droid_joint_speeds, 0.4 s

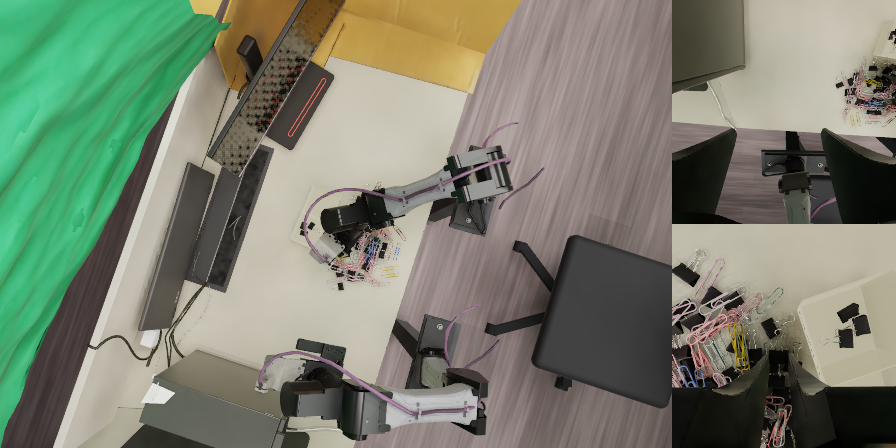R joints 30 100 53 -8 -18 -28, 316 0 33, 31 55 -78, 89 -45 4, 19. L joints 11 87 110 -86 4 9, 282 279 310, 46 1 -89, 2 -100 0, 87. Camera 308 46 1461, 1 -6 -100, -96 -27 0

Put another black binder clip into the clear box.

[-0.04, -0.07, 0.22, -0.21, 0.03, -0.04, 0.93, 0.00, 0.00, 0.00, 0.00, 0.00, 0.00, 0.00]
